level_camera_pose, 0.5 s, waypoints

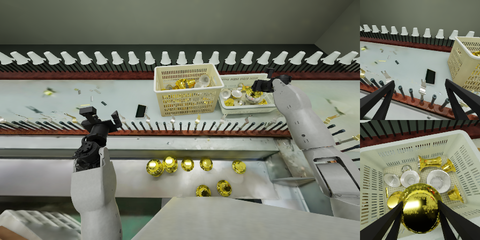R 522 533 589, 10 73 67, 99 2 -16, 59. L -348 435 297, -23 26 94, 97 0 24, 90. Base. Head 0 58. Camera 944, 0 85 53, 100 0 0
R630633397510573567599502484059 L413609324477526594597500524090 B500500500 E500500

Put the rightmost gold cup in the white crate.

R631648399507586550599501484035 L413609324477526594597500524089
